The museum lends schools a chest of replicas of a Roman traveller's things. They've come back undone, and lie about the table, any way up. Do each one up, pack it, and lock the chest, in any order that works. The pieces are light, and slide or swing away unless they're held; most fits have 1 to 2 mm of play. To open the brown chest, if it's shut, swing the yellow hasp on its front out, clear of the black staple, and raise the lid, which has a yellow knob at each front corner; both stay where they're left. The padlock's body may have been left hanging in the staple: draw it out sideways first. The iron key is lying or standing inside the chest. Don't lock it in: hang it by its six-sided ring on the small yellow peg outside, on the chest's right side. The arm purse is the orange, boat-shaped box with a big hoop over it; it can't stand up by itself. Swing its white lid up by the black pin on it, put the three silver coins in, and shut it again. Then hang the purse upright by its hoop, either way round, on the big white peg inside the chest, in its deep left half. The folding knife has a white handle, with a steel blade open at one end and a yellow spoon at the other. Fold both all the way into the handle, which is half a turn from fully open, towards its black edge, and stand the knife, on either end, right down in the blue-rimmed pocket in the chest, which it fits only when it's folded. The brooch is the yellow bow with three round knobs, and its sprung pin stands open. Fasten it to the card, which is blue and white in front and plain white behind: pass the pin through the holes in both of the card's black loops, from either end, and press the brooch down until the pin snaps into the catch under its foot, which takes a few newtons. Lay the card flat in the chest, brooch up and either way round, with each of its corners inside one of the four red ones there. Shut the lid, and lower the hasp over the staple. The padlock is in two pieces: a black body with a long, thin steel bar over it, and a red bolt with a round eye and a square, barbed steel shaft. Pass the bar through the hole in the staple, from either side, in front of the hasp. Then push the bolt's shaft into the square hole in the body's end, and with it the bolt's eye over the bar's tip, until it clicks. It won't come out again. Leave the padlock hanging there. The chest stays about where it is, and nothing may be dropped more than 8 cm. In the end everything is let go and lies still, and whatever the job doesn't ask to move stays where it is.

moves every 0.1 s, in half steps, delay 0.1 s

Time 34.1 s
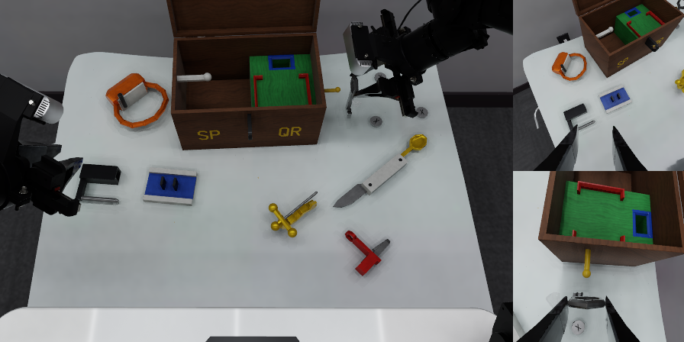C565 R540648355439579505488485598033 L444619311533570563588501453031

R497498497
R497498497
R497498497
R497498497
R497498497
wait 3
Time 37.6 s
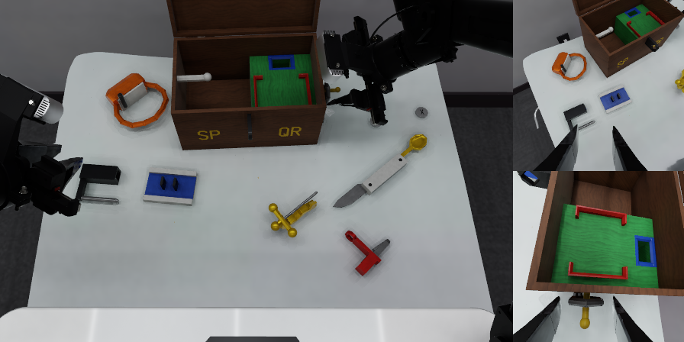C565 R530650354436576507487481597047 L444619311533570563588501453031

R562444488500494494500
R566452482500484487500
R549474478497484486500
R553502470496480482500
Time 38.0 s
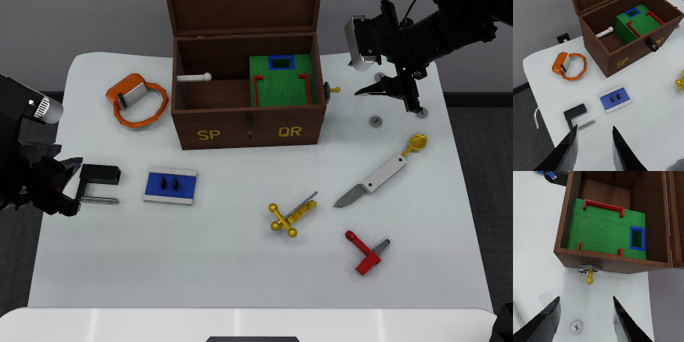C565 R541641353439579504481481596047 L444619311533570563588501453031

R561520464496474478500
R557524468497476480500
R556532467495476481500
R558536466497474480500
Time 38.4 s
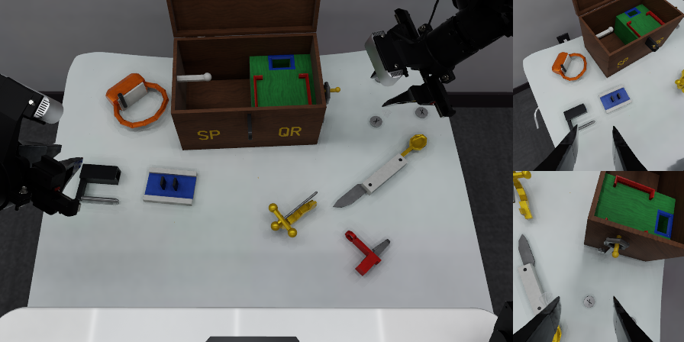C565 R550644348447585495466484593047 L444619311533570563588501453031

R556536467497476480500
R555540465496476478500
R551542464494474479500
R550542467494476479500
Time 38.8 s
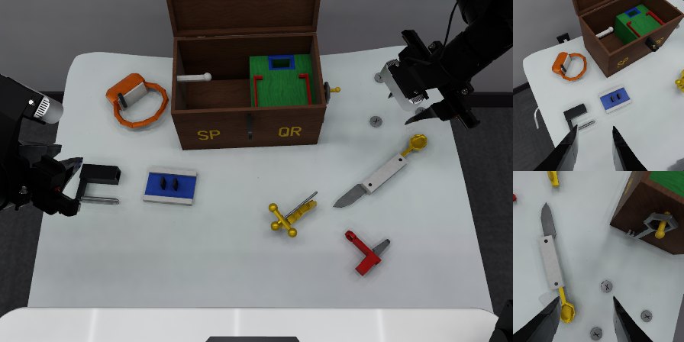C565 R559651343459590488451489586047 L444619311533570563588501453031

R533526475495484487500
R523524481496488489500
R516528481496488489500
R516532481496488489500
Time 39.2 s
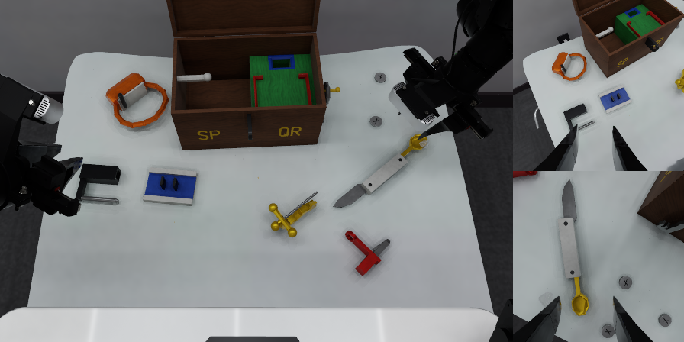C565 R564656340466593483443494582047 L444619311533570563588501453031

R515526484497490491500
R512520487497492491500
R512518487497492491500
R510518488497492492500
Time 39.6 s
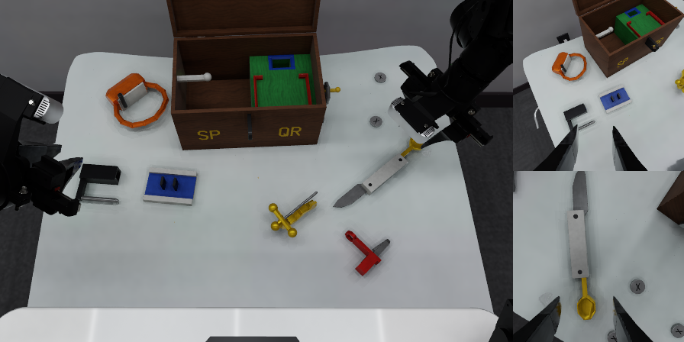C565 R565659339471594482439496579047 L444619311533570563588501453031

R512518487497494492500
R510518488497494492500
R508514488495494493500
R507508491496496495500
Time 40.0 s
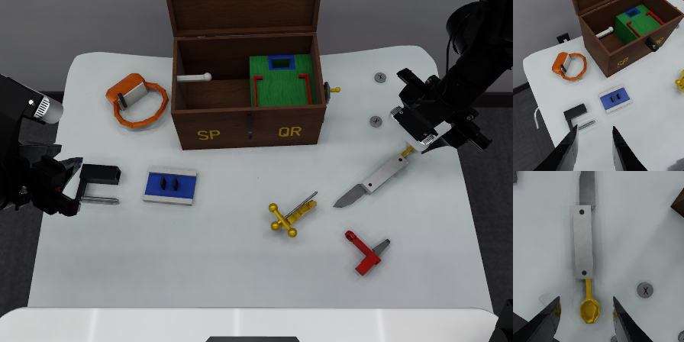C565 R566662338473594481436498577047 L444619311533570563588501453031

R508504493496498495500
R506502493
R506502493
R506500493
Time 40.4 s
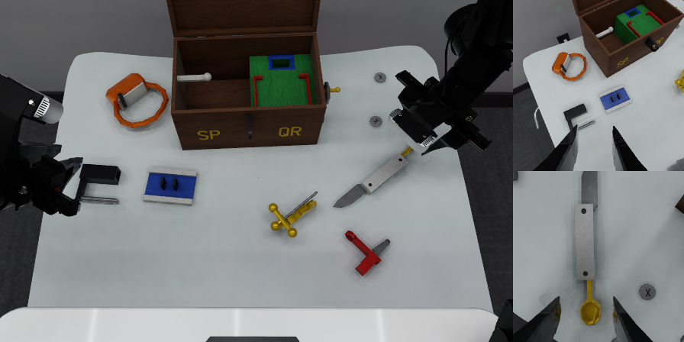C565 R566662338474595481436498577047 L444619311533570563588501453031

R506500493
R506502493
R506502493
R505502492
R505502492
R506502493
R506502493
R506500493
R505520483491498493500
R504540475486496490500
R500544477488498492500
R499534485493500494500
R495528493497502499500
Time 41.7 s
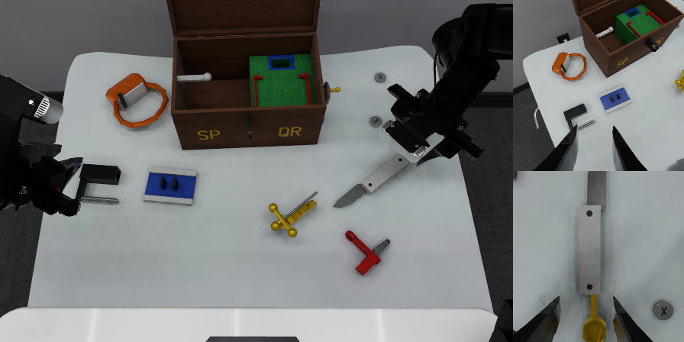C565 R565669335477594476435503576047 L444619311533570563588501453031

R492528495500500500500
R495518493498500501462
R498506494497500499462
R502502493497502499476
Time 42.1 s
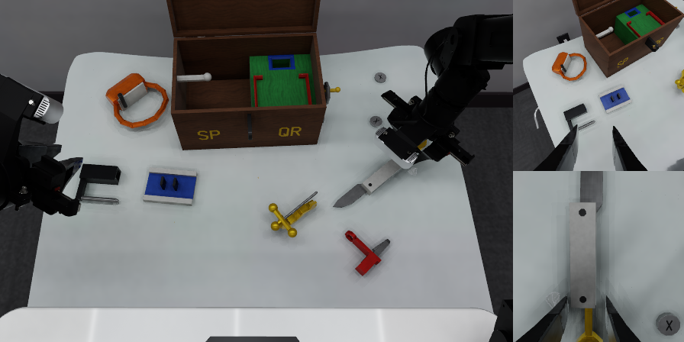C565 R564672335476594477434502575021 L444619311533570563588501453031

R502502493497502497489
R502502495497502497489
R504502494497500497489
R504478492
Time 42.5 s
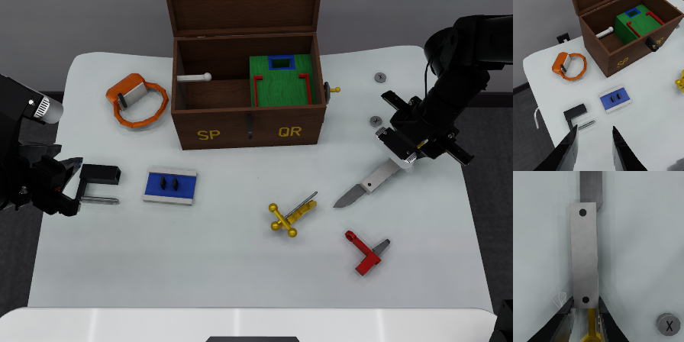C565 R564672335476594477435502576022 L444619311533570563588501453031

R502456493
R504438492
R504434492
R504460488495502498490
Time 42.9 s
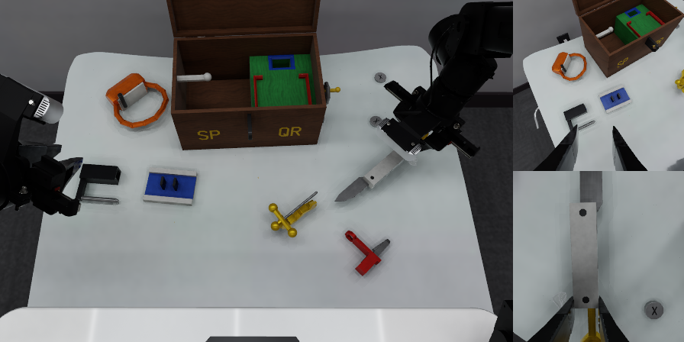C565 R564663336476594477434501576022 L444619311533570563588501453031

R503482486495502498490
R504494488
R505494490
R503494490
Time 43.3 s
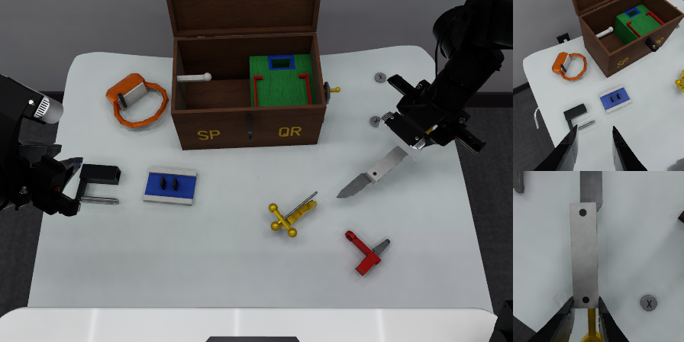C565 R564662335476594477435502576022 L444619311533570563588501453031

R505494490
R505494490
R504494492
R504494492
R505494492
R505494492
R504496492
R504496492
R488468490491504510490 L502488493508504493469
R471442485488506519490 L503474486516510486469
R466438483487508522490 L507472485516514486483
R456442480485508523490 L518478491514516486500
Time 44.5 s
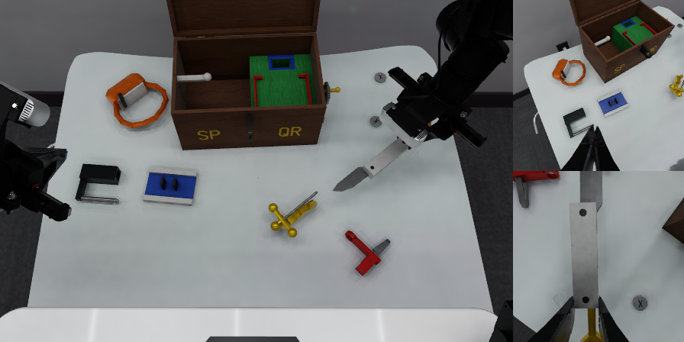C565 R560655335467591475437499577022 L444614309540563567586498450000

R446444480485508523490 L525482499516516486500
R439444478485508523490 L526482501516516486500
R435444479485510523490 L528480507518516485500
R434446482485510523490 L531480508518518485500
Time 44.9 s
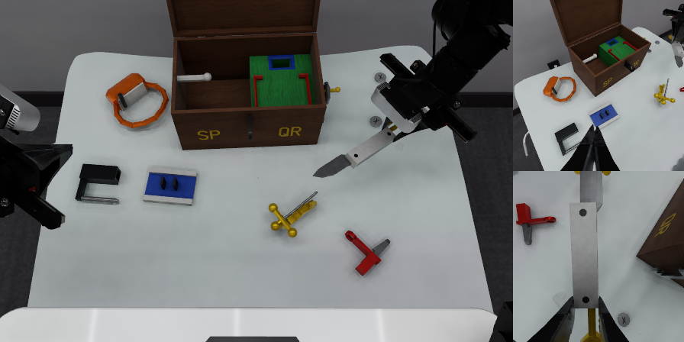C565 R550647333455584471440496580022 L448611310552552568581496441000

R435448481485510523490 L531480510516516486500
R435448481486510525490 L532480512516518486500
R434448482486510525490 L534482511515518484500
R434448484487510522490 L536482510516518486500
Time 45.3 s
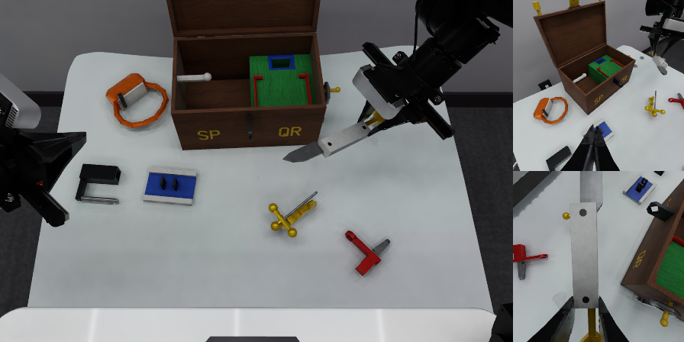C565 R538639331442575468445492583022 L454608312563540567574496433000

R432448483485510523490 L536480510518518485500
R432446483486510525490 L536480512518518485500
R434448484486510525490 L535480513517518487500
R431450487487510524490 L536480512517520487500
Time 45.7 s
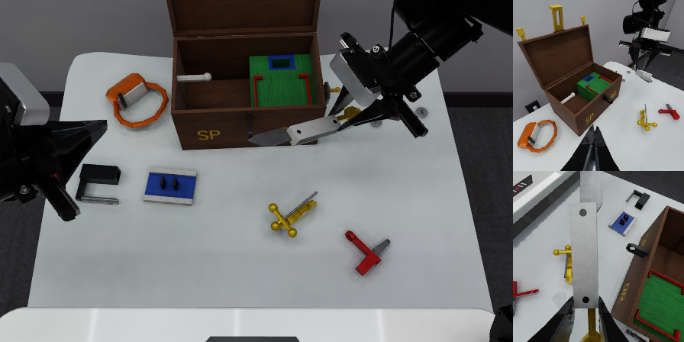C565 R525631328431564467450491586022 L460605314573527563566497425000

R429452486486510525490 L538482511517520487500
R431454485486510526490 L536482510517520489500
R432464484486510526490 L536480512517520489500
R437474485486510526490 L536484510517518489500
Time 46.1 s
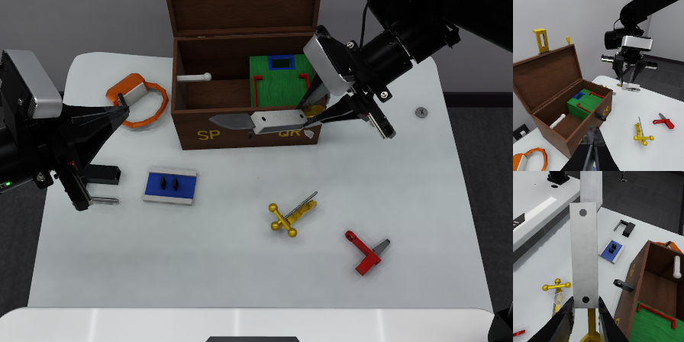C565 R513625326422552467455489589022 L467602317582516555556501417000

R443478485487508524490 L531486508516516492500
R453480489490508519490 L524486506512512493500
R473482497494506513490 L524490506511512494500
R489484500496504508490 L524490508509512495500
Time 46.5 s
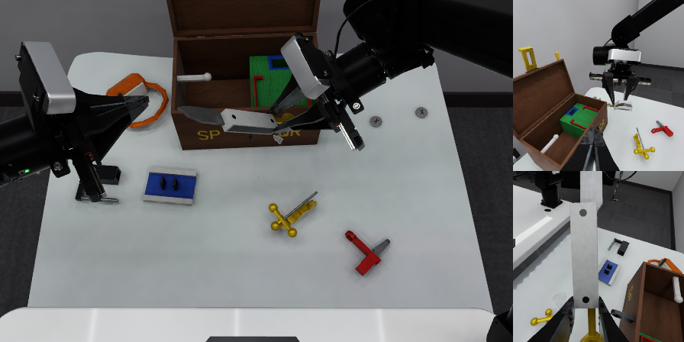C565 R504624323416543468460490591022 L472600319587508549548505413000

R497486499496502506490 L522490507509510497500
R499486498 L519490506509508497500
R499486498 L517494505508506497500
R499486498 L517494505506506498500
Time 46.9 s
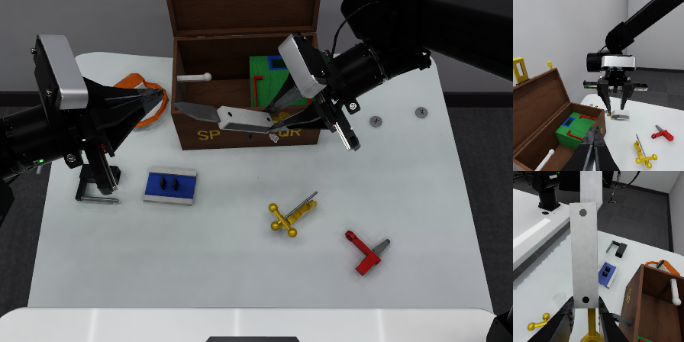C565 R504624324415543468460490591022 L475599320590505544544508410000

R499488496 L517494505506506498500
R499488496 L514494503505506496500
R499486496 L509496501503504497500
R497486499 L504496500
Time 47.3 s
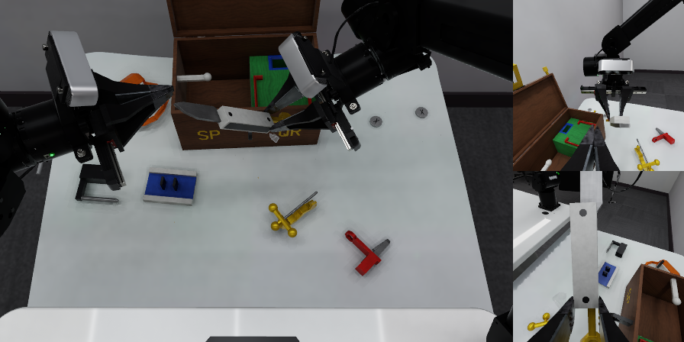C565 R504624324415543468460490591022 L478599321591502541541510409000

R499488498
R499488498
R499488496
R499486496
R497488497
R497488497
R497486497
R499486496
R499488496
R499488496
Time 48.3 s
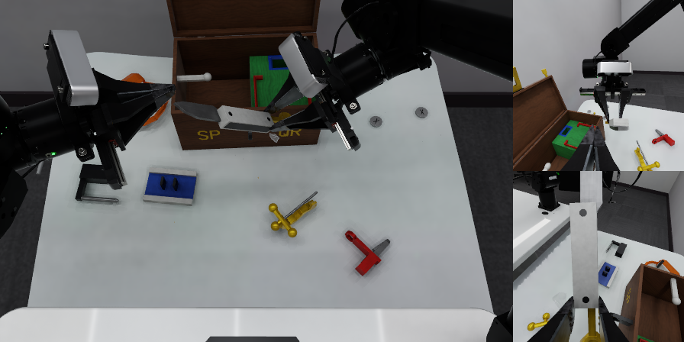C565 R504624324415543468461490591022 L478599321591502541540510409000

R499488496
R499486496
R499488496
R499490498
R499492498
R499490498
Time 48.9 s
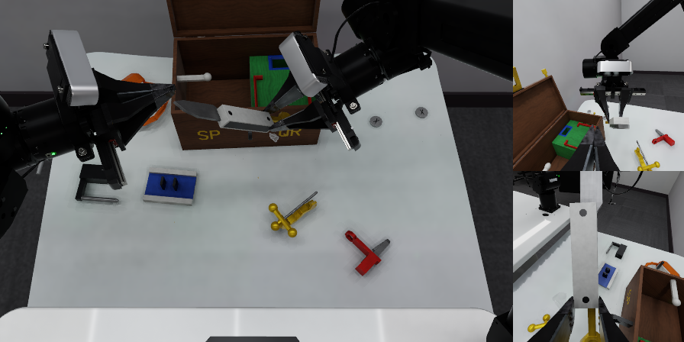C565 R504624323415542468461490591022 L478599321591502541540510409000

R499492498
R499492498
R499490498
R499492498
R499492498
R499492498
R499492498
R499490498 L524504506505506496500
R499492498 L548508514511510494500
R500496500 L541502491509506495500
L523492464507500495500
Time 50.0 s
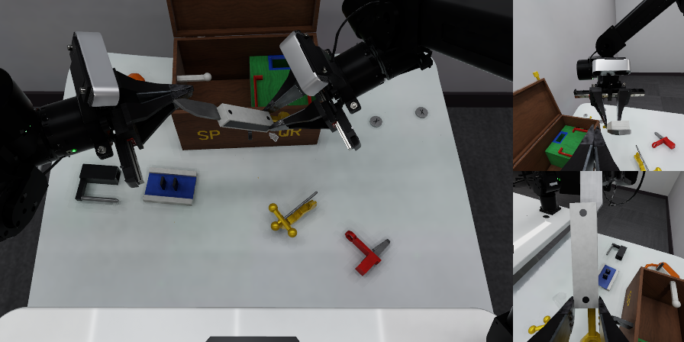C565 R504623323415541468461490591022 L485600321593498536536512408000

L514496450
L518502444
L526512448
L531522452
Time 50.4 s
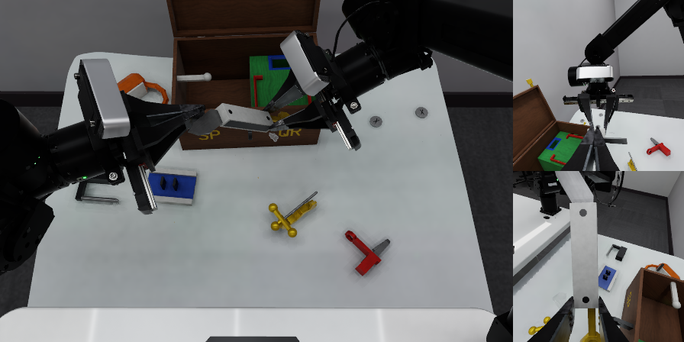C565 R504623323414540467461490591022 L488599312593496537538513408000

L534532464498490501500
L536534476499478498500
L534538494500468496500
L533540507500464496500
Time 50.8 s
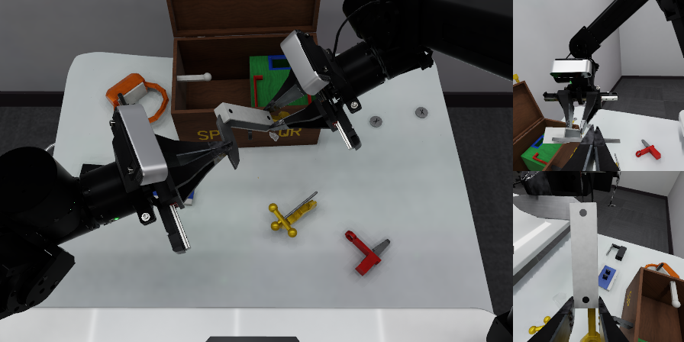C565 R504623323414540468461491592022 L496606306589496545546511412000

L527538522500464496500
L523536532502464495500
L514530544503468497500
L508522550503470497500
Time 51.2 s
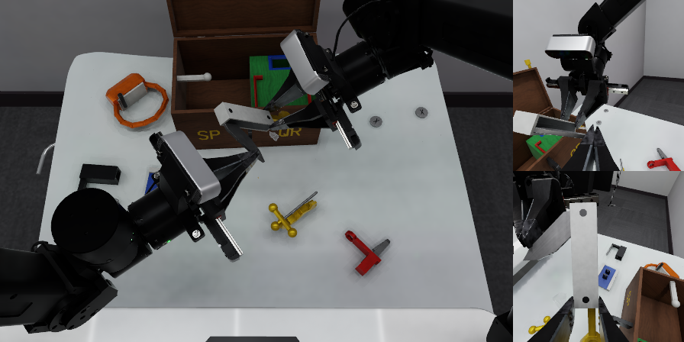C565 R504623323414540468461490592022 L502614310578495562562510422000

L500510545503480497500
L492504537504490499500
L492500531
L490502529
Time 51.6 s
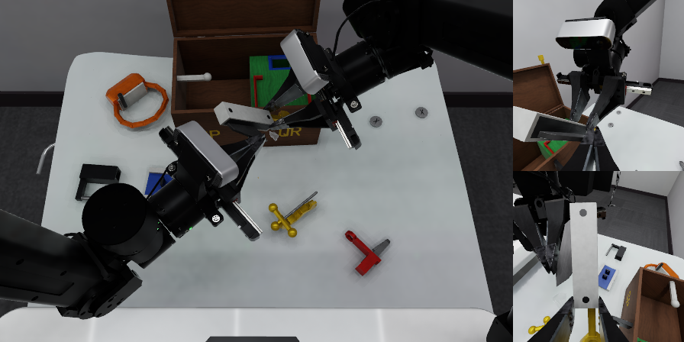C565 R504623323414540468461490592022 L503616317574493567568510427000

L492500518
L495500508
L495500504
L495500504
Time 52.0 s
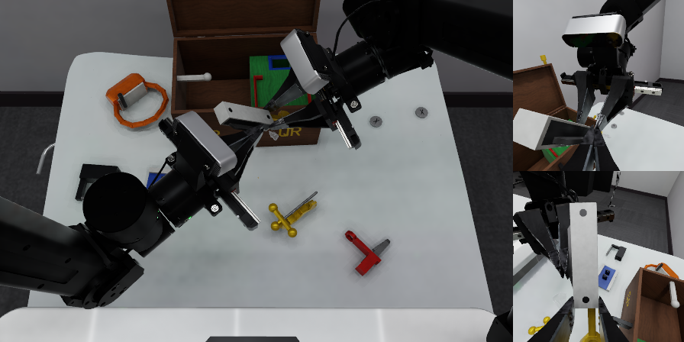C565 R504622323414540468461490592022 L502616319574493567567511427000

L498500488
L500502470500500500500
L474496465501506502500
L452488469501514502500
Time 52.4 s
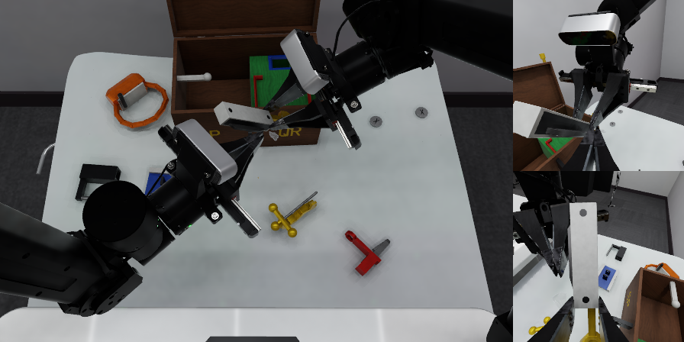C565 R504622323414540468461491592022 L501616315574493566567510426000

L444484476501520504540
L447490479498524507540
L471498485498518505535
L475496494496524506515
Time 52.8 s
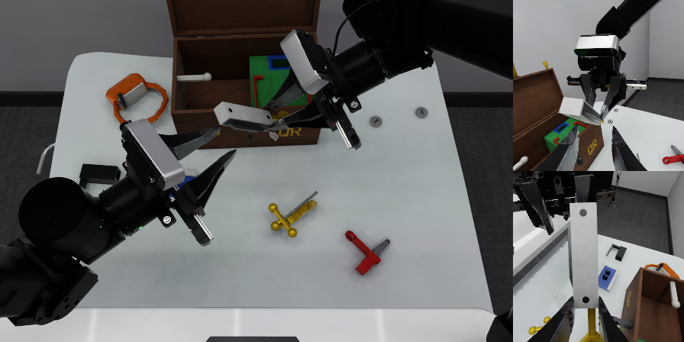C565 R504622323414540468461491592022 L491612312581493558559513420041

L465488502496530508505
L457478505498536507500
L458482501495540508500
L475492496494528507500
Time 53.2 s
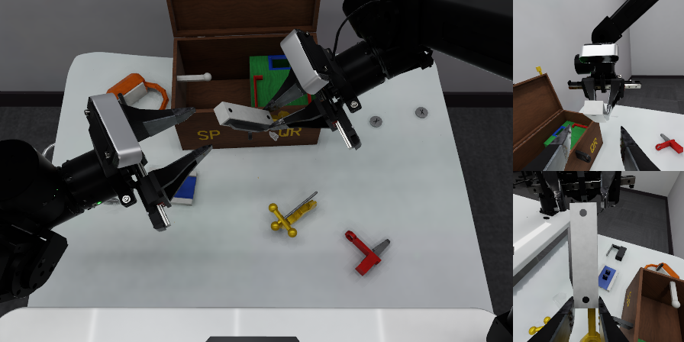C565 R504622323414540468461491592022 L483607315591496542542514410046

L493502492494514502500
L502508493496504501500
L499504498
L499504498
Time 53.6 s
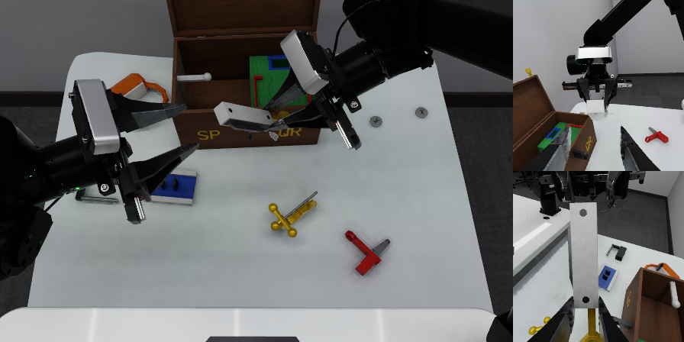C565 R504622323414540468461491592022 L482607314593497537537513408046

L499504498
L499504498
L499504498
L499504498
L499504498
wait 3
L515496505499500503500
L527492509497498503500
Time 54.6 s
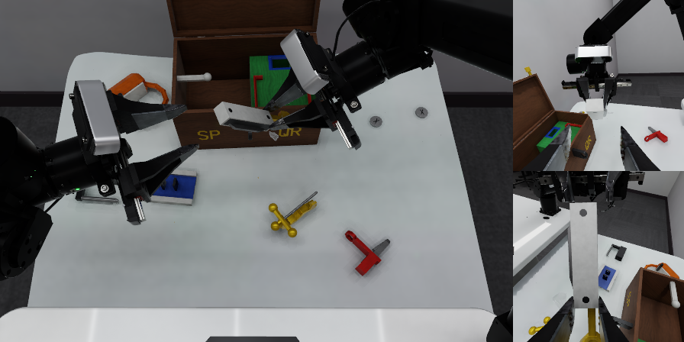C565 R504622323414540468461491592022 L483607314593498536536512408046

L528490513498496505500
L522496513497496503500
L519498512
L517498511
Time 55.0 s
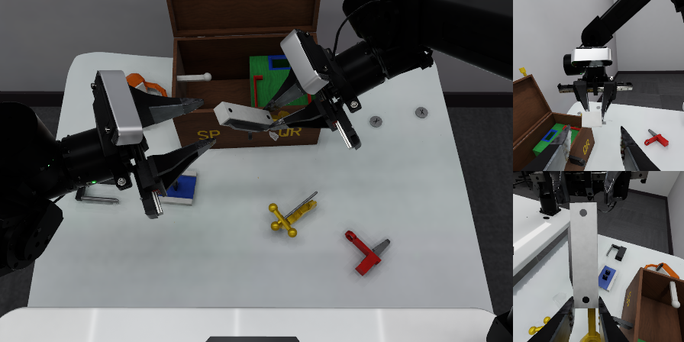C565 R504622323414540468461491592022 L488606315593500537537511408046

L510498509
L510498509
L514498508
L516498509
